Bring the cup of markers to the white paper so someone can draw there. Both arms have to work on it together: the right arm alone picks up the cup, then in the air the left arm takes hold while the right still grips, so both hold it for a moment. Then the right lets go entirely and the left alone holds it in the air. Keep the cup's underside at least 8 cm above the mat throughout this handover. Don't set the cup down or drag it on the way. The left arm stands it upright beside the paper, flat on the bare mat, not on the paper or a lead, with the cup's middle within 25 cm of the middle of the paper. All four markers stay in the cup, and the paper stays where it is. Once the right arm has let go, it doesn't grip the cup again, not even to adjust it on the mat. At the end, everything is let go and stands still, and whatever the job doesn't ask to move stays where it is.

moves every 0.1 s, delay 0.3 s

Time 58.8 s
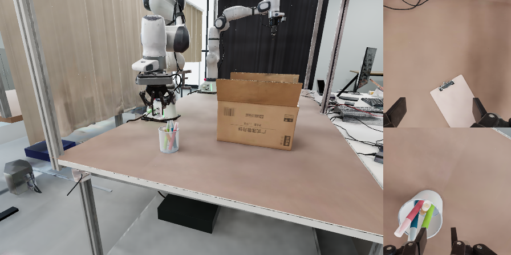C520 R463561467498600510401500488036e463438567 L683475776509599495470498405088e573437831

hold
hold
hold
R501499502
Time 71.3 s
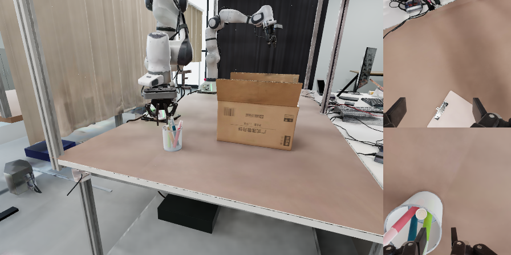C520 R467575474499599511401501487036e466439564 L676493757520596478430498428088e560434834

R500513504
R500514505
R499513505
R499510504500499500488
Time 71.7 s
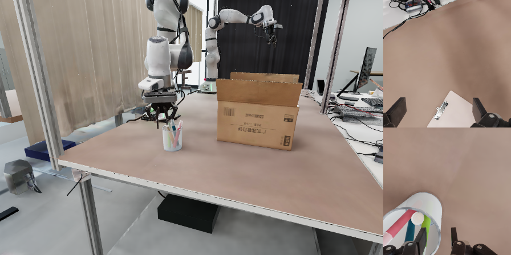C520 R467579474499599511401501487036e467440562 L676493757520596478430498428088e560434834

R499506504500499500488
R499504503499500500490
R500503503
R500503504
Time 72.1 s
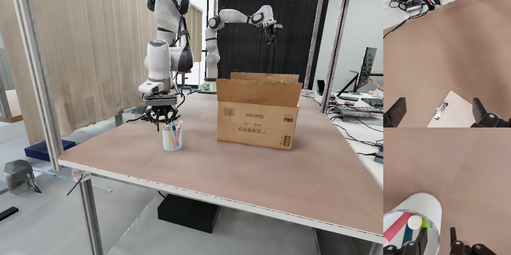C520 R467582474499599511401501487029e468441560 L676493757520596478430498428088e560434834

R500502504
R500501503
R501499502
R501498501
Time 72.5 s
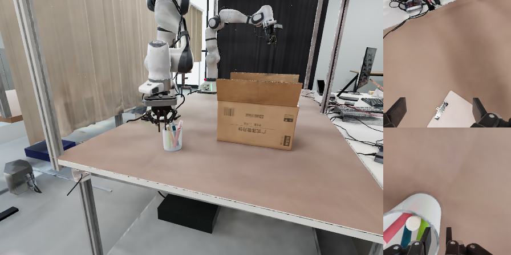C520 R466582475499599511401500486024e468441560 L676493757520596478430498428088e560434834

R501498501
R501498501500500500476
R501498501500500500476
R501498501500500500479
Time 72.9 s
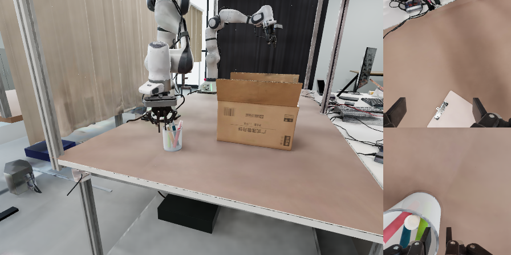C520 R466583475499599511401500486024e468441560 L676493757520596478430498428088e560434834

R500498501500500500488
R500499501500500500493
R499499500500500500493
R499499500500500500493
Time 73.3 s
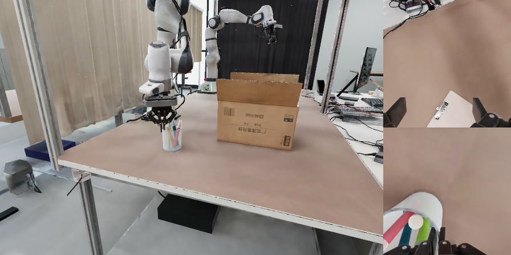C520 R467583475499599510401500486008e468441560 L676493757520596478430498428088e559434834

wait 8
R500489500 L499502498499502499500
R500478500 L497505495499504499500
R500459501 L495509491498507498500
R501444503 L494512488496510497500
R507428511501498500493 L492515484495513496500
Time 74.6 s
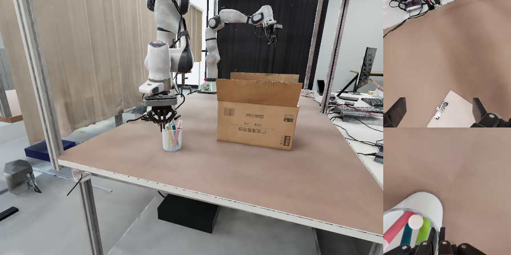C520 R467582475499599510401501486008e467440562 L676493757520596478430498428088e559434834

R513419519501495500493 L489517482493515496500
R524423537501489500493 L487520479492518495500
R534432550500484500493 L485522478491519495500
R543449564500480500493 L484524476491521495500
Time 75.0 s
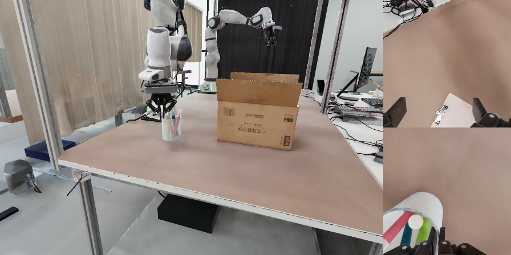C520 R467568476498599510401500483008e461437571 L674497753520595475424499435088e558434835

R548465574500478500493 L483525475490522495500
R549477580500478500493 L483525474490522495500
R547482582500478500493 L483526474489523495500
R545485582500480500493 L484526474489523495500
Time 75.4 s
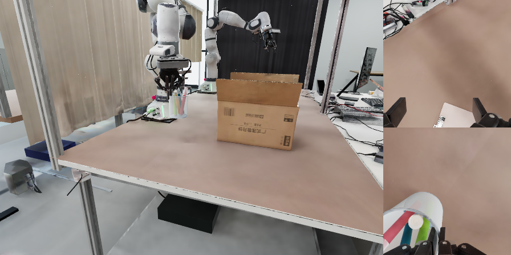C520 R476547489497599510406500467008e449435589 L670504746518592465414498450088e557434836

R543486581499482500493 L485526473489522496500
R542488581499484500493 L487526472489522496500
R543489582500486499493 L489527471489522497500
R544491584501488498493 L490528470489522497500
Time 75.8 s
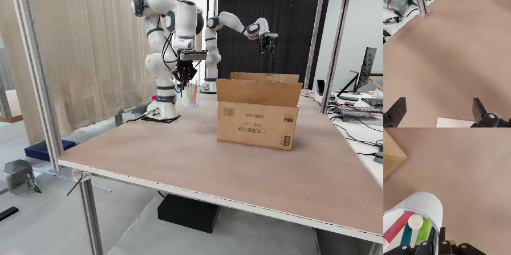C520 R490542512494599510416500446008e438438605 L663512739512587452404497471088e557434836

R544492584501490498493 L491528469489522498500
R544494584501492499493 L491528468489522498500
R544495584501493499493 L490528468489522499500
R545496583501494499493 L489527468489523501500
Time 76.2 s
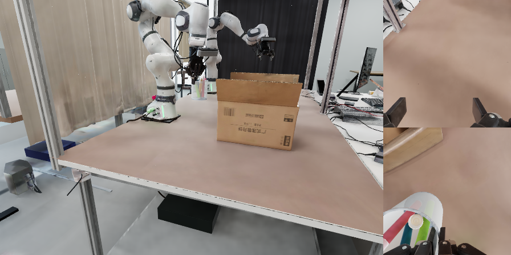C520 R503539535492599507426499433008e427444615 L658520732502582442400497493088e561435834

R546497582502494499493 L490524466488523502500
R547499581502495500493 L492523465488523502500
R549501580503496500493 L493523464487523503500
R554502578503497500493 L493523463487523504500
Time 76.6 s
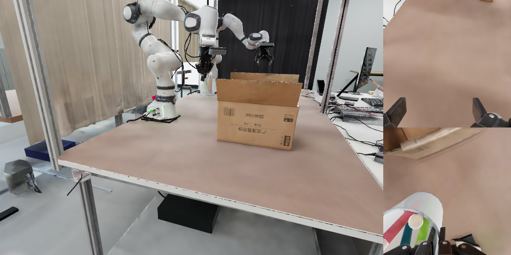C520 R516538559493600505432499427008e420449617 L652530725489576436401498514088e567436830

R559503577503498501493 L494524463487523504500
R563504577503499501493 L495524463487523505500
R566506579504499502493 L495524463487523505500
R567508580505500503493 L495524463487523506500
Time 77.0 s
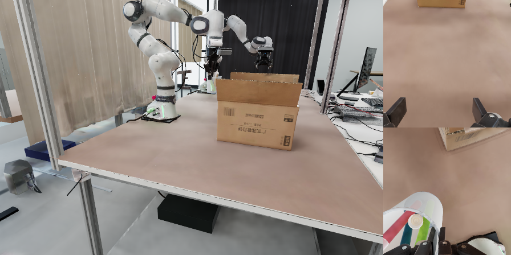C520 R528539581494600504435499424008e419448614 L646538718472570434407498537088e576439823

R568510581505500503493 L495523463487522507500
R569511582505501503493 L495523462487522508500
R569512584506501503493 L495524463488522508500
R569512586506501503493 L493526463488523508500
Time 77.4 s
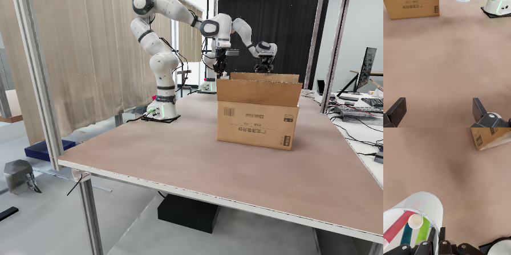C520 R543541601495600502437498423008e430442610 L641546710454563437418497557088e587446815

R569512585506501504493 L491528465489523508500
R569512584505501504493 L488527466490522508500
R570513584505501504493 L487527467491520508500
R570515584506501504493 L486523470492517507500
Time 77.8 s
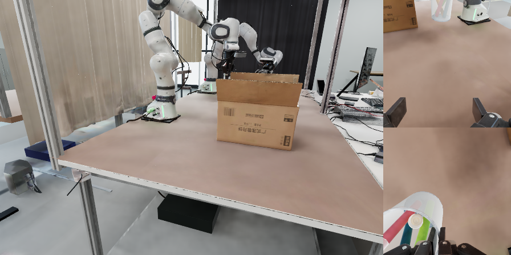C520 R560543622496600502437499423008e450436606 L635554701437554444432497573088e599456806

R570516586506501504493 L486521472493515505500
R568517585506502504493 L487516476494512504500
R566518584506502504493 L487513479495510503500
R557517575506502505493 L490509483495508502500
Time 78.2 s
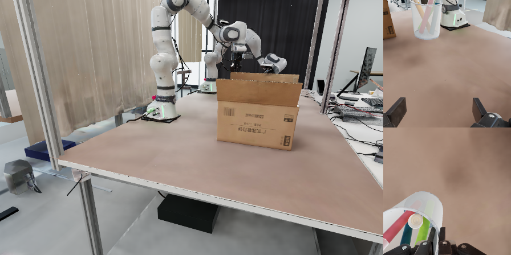C520 R576545642496600501437499422008e473436601 L627563694424547455447496585088e607469798

R549517565504502506493 L492506487496506501500
R538515549503503506493 L496503490496505501500
R530513538502503505493 L498501492496504501500
R520511525501502505493 L501499494496503502500
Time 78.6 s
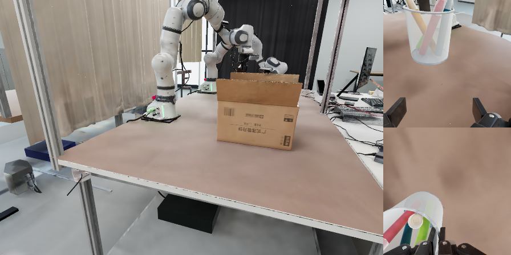C520 R593548663497600505438502422008e497444598 L621568688419544461455497589088e609477793

R512509517500502504493 L503498496496502502500
R507507511500502504493 L505498497496501502500
R503507509500502504493 L506497498496501501500
R502507508500501503493 L506497498496501501500
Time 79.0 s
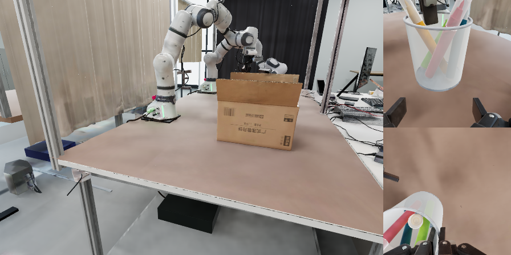C520 R601550672495600507437502422008e508451600 L619570687418544463457497590088e609479792

R501508508500501503493 L506497498496501501500
R501508508500501503493 L505497498497501502500
R501506506 L504498499498501502500
R502503503 L503499499
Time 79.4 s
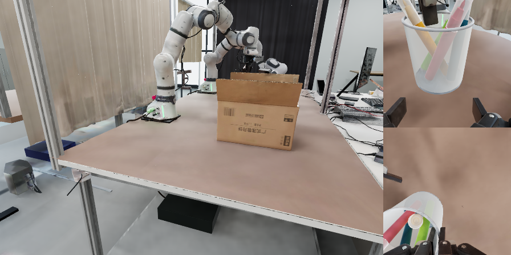C520 R602550673494600507437502423008e510453600 L619570686418544463458498591088e609479791

R502500501
R501498499
R499498499
R498498499 L498499500
